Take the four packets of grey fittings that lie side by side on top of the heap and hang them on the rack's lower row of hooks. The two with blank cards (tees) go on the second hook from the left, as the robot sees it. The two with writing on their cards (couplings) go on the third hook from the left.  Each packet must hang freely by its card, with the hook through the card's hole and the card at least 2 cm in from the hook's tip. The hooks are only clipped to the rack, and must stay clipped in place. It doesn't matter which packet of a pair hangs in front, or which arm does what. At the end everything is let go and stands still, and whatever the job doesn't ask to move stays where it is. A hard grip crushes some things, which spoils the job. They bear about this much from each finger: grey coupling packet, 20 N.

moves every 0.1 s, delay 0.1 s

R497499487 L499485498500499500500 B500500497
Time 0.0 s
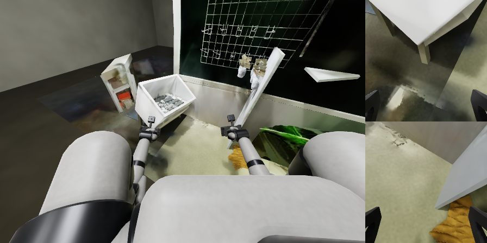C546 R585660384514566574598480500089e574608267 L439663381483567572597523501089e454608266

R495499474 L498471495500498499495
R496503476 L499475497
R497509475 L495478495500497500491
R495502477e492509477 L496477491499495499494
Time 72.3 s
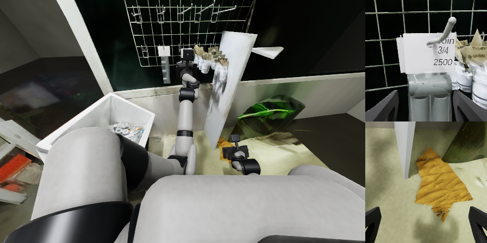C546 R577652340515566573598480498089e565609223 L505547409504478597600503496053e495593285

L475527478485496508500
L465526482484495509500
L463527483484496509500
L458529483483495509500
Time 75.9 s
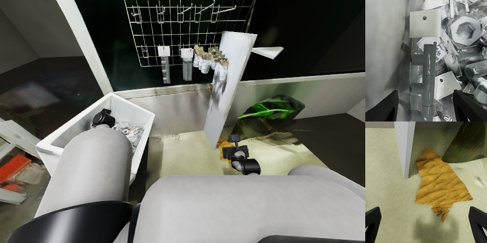C546 R577652340515566573598480498089e565609223 L377630358460583539591542503053e435593266

hold
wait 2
L494513507
L488524515501499500500
L493519511
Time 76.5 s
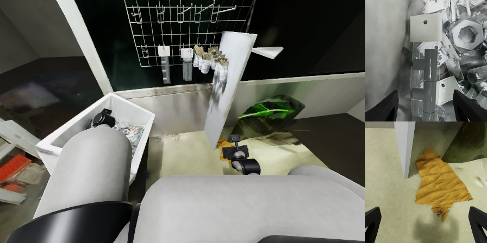C546 R577652340515566573598480498089e565609223 L376633361460582540590543502053e436593268

L494515510
L490515512
L489517510
L494515509
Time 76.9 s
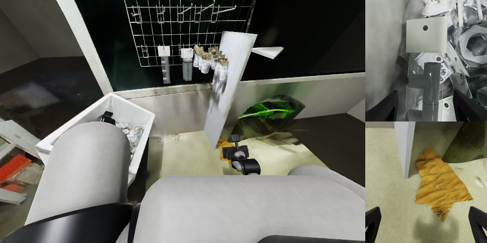C546 R577652340515566573598480498089e565609223 L372641365460582540590543503053e439591275

L494510508
L494507506
L498506504500500498500
L501505503500501495500
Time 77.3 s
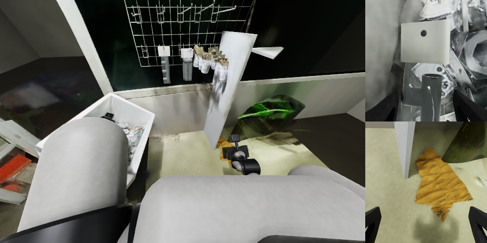C546 R577652340515566573598480498089e565609223 L370646367460583540591542503053e439588280

L504503502500501494500
L506502501499502493500
L507502500499502492500
L506501499499502492500
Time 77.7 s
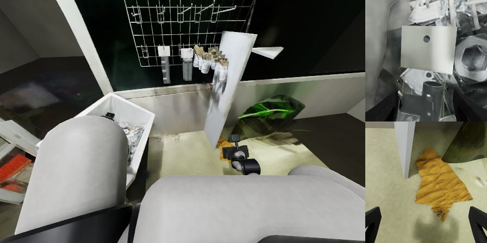C546 R577652340515566573598480498089e565609223 L373647369468585541594535501054e439587281

L506502498499502492500
L506502498499502492500
L503501498499501495495
L500501498499500498495
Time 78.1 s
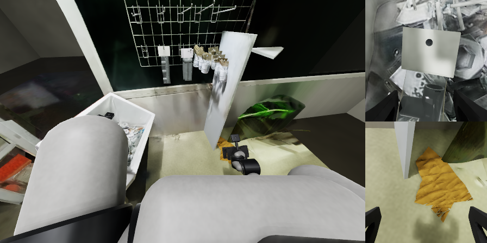C546 R577652340515566573598480498089e565609223 L375647369477588542596526498053e437586281

L500502498499499499492
L500502498500500499492
L500502498500500499492
L502503498499500499492
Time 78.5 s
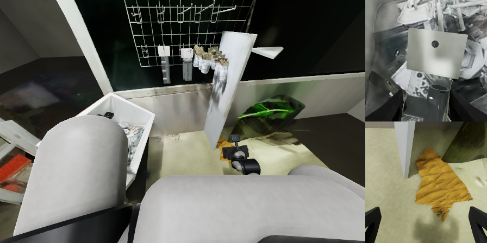C546 R577652340515566573598480498089e565609223 L375647369477588542597526498044e437585281

L501501500500500499495
L500502499500500499495
L501502500500500500506
hold
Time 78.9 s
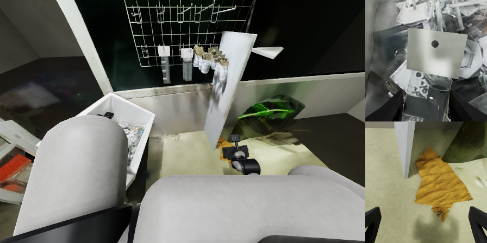C546 R577652340515566573598480498089e565609223 L375647369478588541597525498044e437586281

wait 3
L503493498
L507485497
L509483497501500500500
L508486495
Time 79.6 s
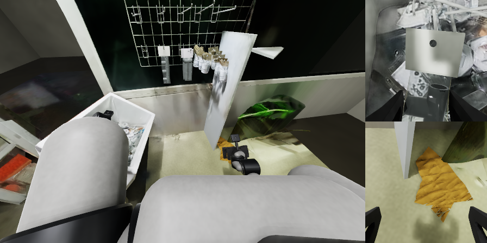C546 R577652340515566573598480498089e565609223 L377642369478588543597524499043e437587279

L505494495
L501500497
L499502498
L499503498
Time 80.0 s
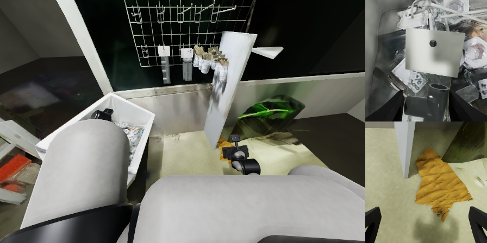C546 R577652340515566573598480498089e565609223 L379639368478588543597524500043e436589276

L499502498
L499502498
L500502498
hold
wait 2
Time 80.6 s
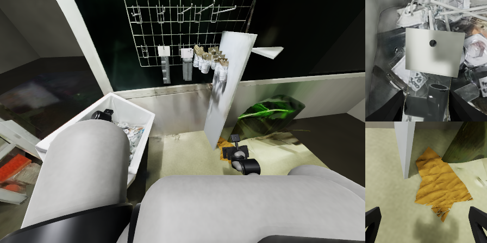C546 R577652340515566573598480498089e565609223 L379639367478588542597525499043e436589275

hold
L507487498502499500500
L515474495503499500500
L521461498507498501500
L524456501510496502500
L529456506513496501500
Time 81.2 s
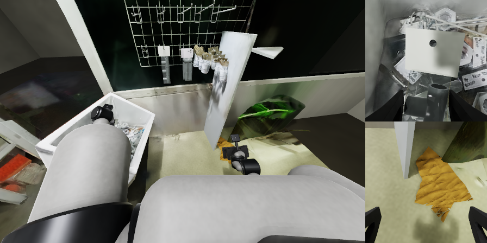C546 R577652340515566573598480498089e565609223 L386626367476585548597526503043e437592271

L530456509515495501500
L530458510516494501500
L532459512516494501500
L534461512516495501500
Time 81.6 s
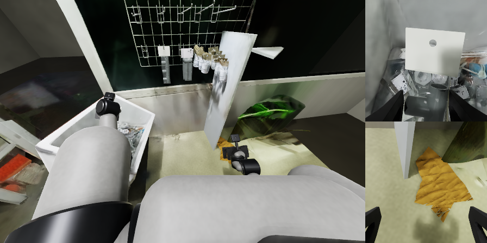C546 R577652340515566573598480498089e565609223 L399607371472572563596525514043e444597271

L536461513516495501500
L540464514516496500500
L540464513515496499500
L541464512515496500500
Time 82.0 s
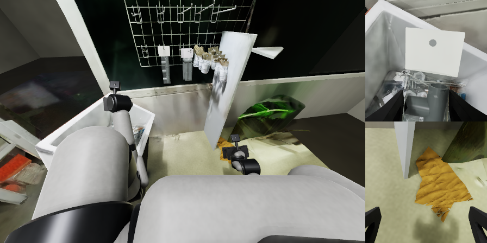C546 R577652340515566573598480498089e565609223 L414591375467557575594521525043e458600275

L541464512514496500500
L543465512514497499500
L542466511513497499500e546496510
L543467510513497500500e545495508
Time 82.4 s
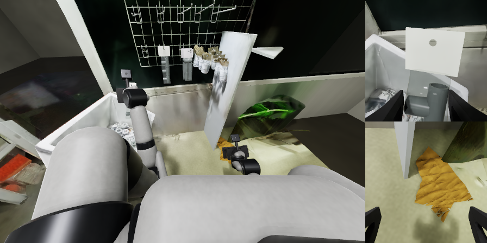C546 R577652340515566573598480498089e565609223 L432577380465542584594516532043e474600279

L543469509512497499500
L542470508510497498500
L542469508510497499500
L544469509509498499500
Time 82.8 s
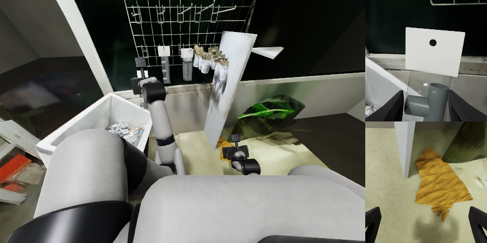C546 R577652340515566573598480498089e565609223 L451563384463528588593509536043e489597281

L545472508508498498500
L543471508507498498500
L543470508506499498500
L532473507504499499500
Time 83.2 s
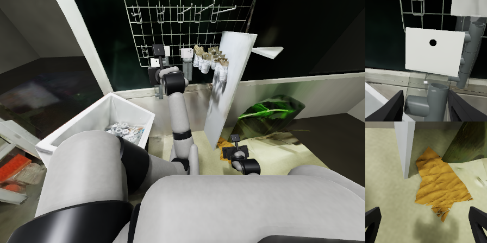C546 R577652340515566573598480498089e565609223 L470551387463520591593504537043e500592283

L524475507503499499500
L510483504503498500500
L503491501
L498498500
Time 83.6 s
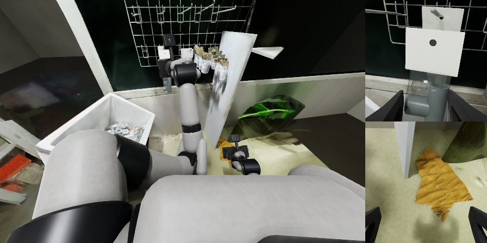C546 R577652340515566573598480498089e565609223 L479545389463518591593501537043e505587286

L498499500
L498498500
L498498500
hold
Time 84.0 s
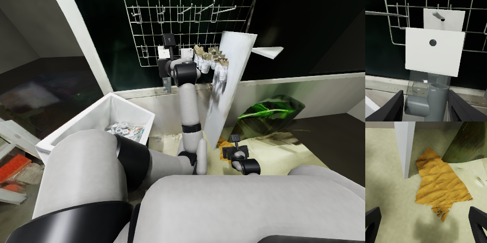C546 R577652340515566573598480498089e565609223 L479544389463518591593502538043e505587286

hold
L498491499498502501500
L495484498496504501500
L496483502498504500500
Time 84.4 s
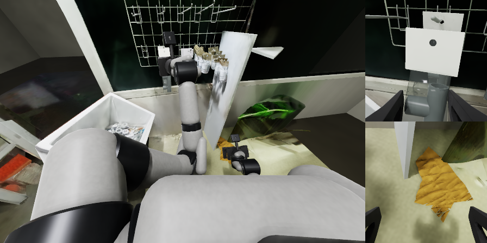C546 R577652340515566573598480498089e565609223 L479542389464519591593503536043e504586287

L496489506
L500499508
L501503508501501499500
L502504507
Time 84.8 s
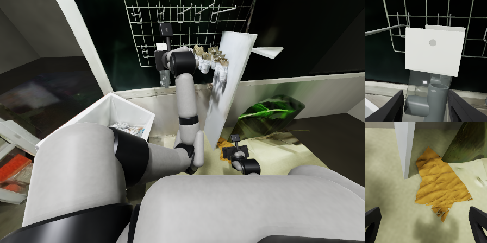C546 R577652340515566573598480498089e565609223 L477538391464519592593504535043e502583291

L500504504
L501505503
L501504502
L501504501
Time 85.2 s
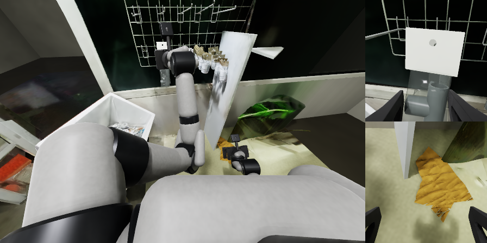C546 R577652340515566573598480498089e565609223 L477537392465518592593503535043e503583291

L501503501
L501503501
L500503500
L500503500
L500503500
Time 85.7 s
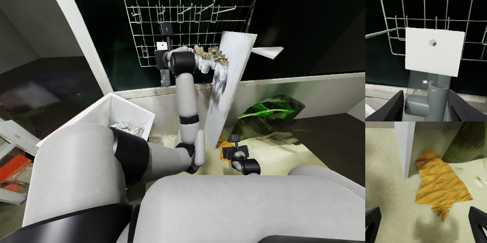C546 R577652340515566573598480498089e565609223 L477538392465518592594503535043e503583291

L501501500
L501501501
hold
L500502502501499499500
L500504505
L499506505501499499500
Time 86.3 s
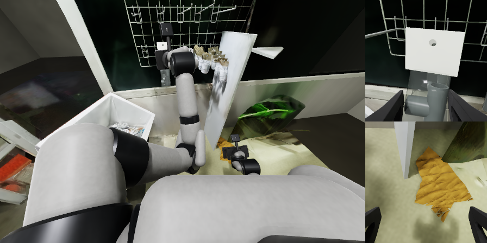C546 R577652340515566573598480498089e565609223 L477538393466517592594502534043e503583291

L497505503
L498504502
L499503503
L499503503501498500500
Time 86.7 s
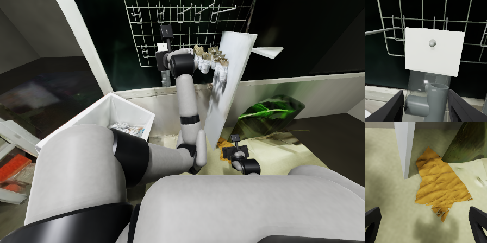C546 R577652340515566573598480498089e565609223 L477539395466517592594501535043e504582291

L499503502
L499503501
L499502500
L498501499
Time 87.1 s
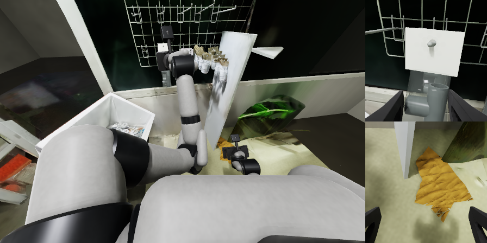C546 R577652340515566573598480498089e565609223 L478539396465516592594500535043e505582290

L498501499
L498501499
hold
hold
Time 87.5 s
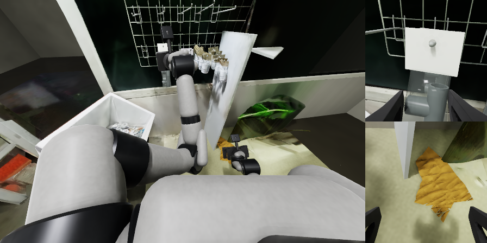C546 R577652340515566573598480498089e565609223 L477539395465516592593500536043e505582290

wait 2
L500502503
L501503506
L501503508
L501501507
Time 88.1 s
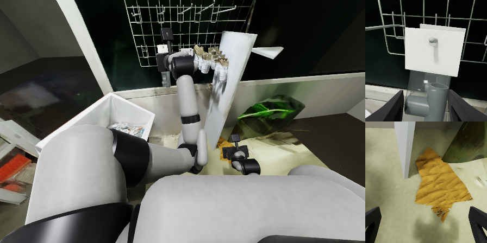C546 R577652340515566573598480498089e565609223 L477541397464517592593501536043e505582291

L500500507
L501501507
L500501510e495499505
L499502513e494498506
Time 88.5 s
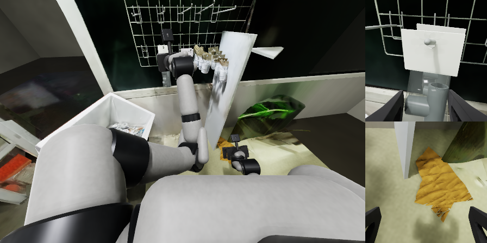C546 R577652340515566573598480498089e565609223 L477542400464517592593500536043e505581291

L497503515506500503500
L497504514509500504500
L497507509506500503500
L497509508506500503500
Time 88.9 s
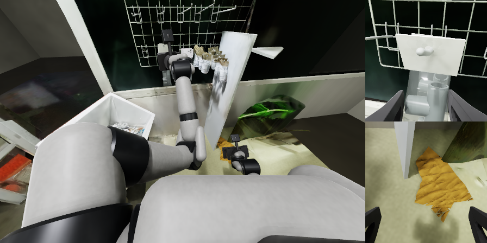C546 R577652340515566573598480498089e565609223 L476541405464508593593499536042e504581292

L498505508508500503500
L497508508506500503500
L498507506505500503500e491508499
L498505506508500504500e489511497
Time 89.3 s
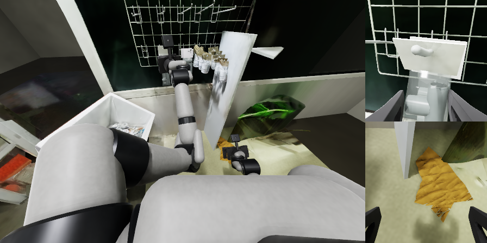C546 R577652340515566573598480498089e565609223 L475543409464498593593499536042e502584291

L497504506512500506500
L498503503508500504500
L499504503506500503500
L500500504508500504500
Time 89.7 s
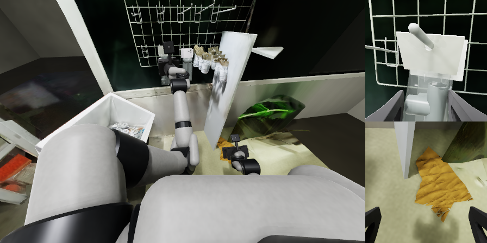C546 R577652340515566573598480498089e565609223 L474543410464484592593500536042e499587290

L500502503505500503514
L500502500501501501512
L500501500500501500507
hold
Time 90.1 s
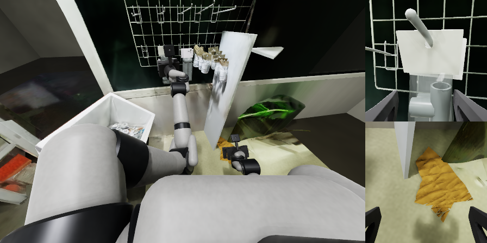C546 R577652340515566573598480498089e565609223 L474544411465478591593500536053e498587290

hold
hold
hold
hold
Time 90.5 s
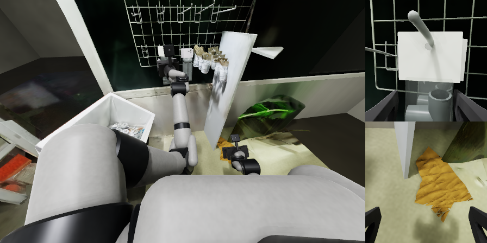C546 R577652340515566573598480498089e565609223 L474544411465478591593500536053e497588290

hold
hold
hold
hold
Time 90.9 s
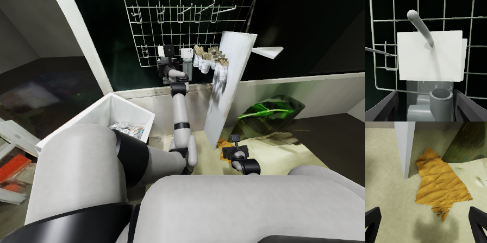C546 R577652340515566573598480498089e565609223 L474544411465478591593500536053e497588290

hold
L504503488
L508505477
L513509468
L512511464
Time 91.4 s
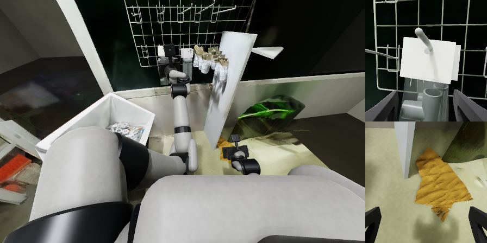C546 R577652340515566573598480498089e565609223 L477543405466477591594499534054e498591286

L508509466499497500500e512515473
L507507472e514510476
L502508485
L500504495
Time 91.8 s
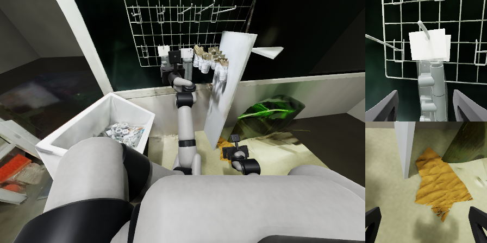C546 R577652340515566573598480498089e565609223 L481545393465477591593500536054e500597277

L499502500
L498501500
hold
hold
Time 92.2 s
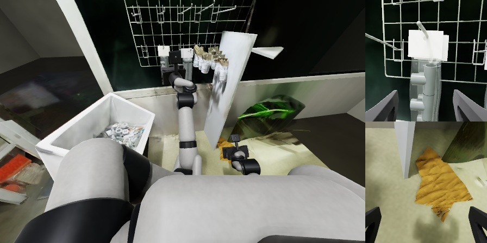C546 R577652340515566573598480498089e565609223 L482545393465477591593500536054e501597276

hold
hold
hold
hold
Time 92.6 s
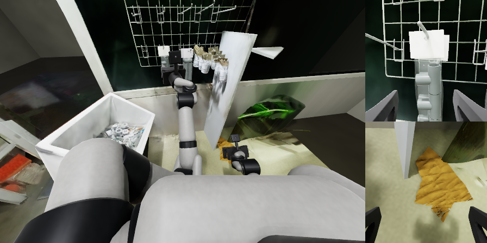C546 R577652340515566573598480498089e565609223 L481545393465477591593500536054e501597276

hold
hold
hold
hold
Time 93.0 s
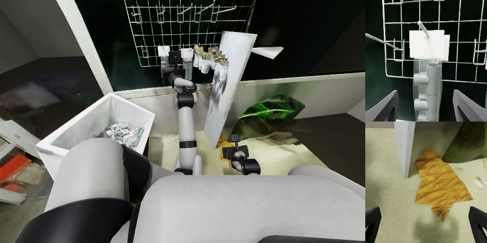C546 R577652340515566573598480498089e565609223 L481545393465477591593500536054e501597276

hold
hold
hold
hold
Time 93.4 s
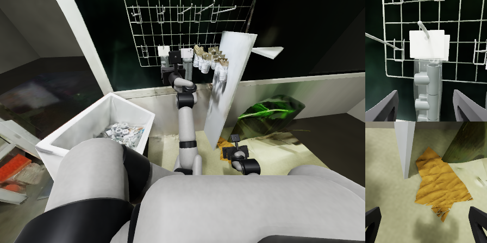C546 R577652340515566573598480498089e565609223 L481545393465477591593500536054e501597276

done
